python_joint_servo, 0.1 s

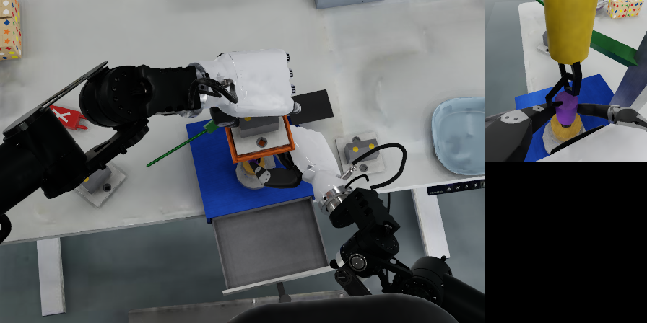R joints 26 -8 33 85 -97 -19 -30, 415 3 132, 16 87 -46, 99 -17 1, 18, tips -15 124 191, -16 171 200, -26 128 150, -48 134 144, -69 139 137. L joints -91 24 -10 -78 117 -21 -31, 417 -1 304, -19 -5 -98, 18 -98 2, 51, tips 57 120 194, 59 192 202, 60 135 146, 80 139 136, 101 145 128. Camera 95 35 1181, 29 -1 -96, -5 -100 0
right.servo_j([0.448, -0.140, 0.582, 1.484, -1.689, -0.324, -0.522])
right.gripper.move(0.018)
right.move_thumb(-0.015, 0.124, 0.191)
right.move_index(-0.016, 0.171, 0.200)
right.move_middle(-0.026, 0.128, 0.150)
right.move_ring(-0.048, 0.134, 0.144)
right.move_little(-0.069, 0.139, 0.137)
left.servo_j([-1.581, 0.426, -0.174, -1.361, 2.039, -0.366, -0.542])
left.gripper.move(0.051)
left.move_thumb(0.057, 0.120, 0.194)
left.move_index(0.059, 0.192, 0.202)
left.move_middle(0.060, 0.135, 0.146)
left.move_ring(0.080, 0.139, 0.136)
left.move_little(0.101, 0.145, 0.128)

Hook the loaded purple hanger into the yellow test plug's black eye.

right.servo_j([0.444, -0.133, 0.579, 1.462, -1.687, -0.330, -0.505])
right.gripper.move(0.000)
left.servo_j([-1.579, 0.422, -0.163, -1.359, 2.040, -0.377, -0.549])
left.gripper.move(0.034)
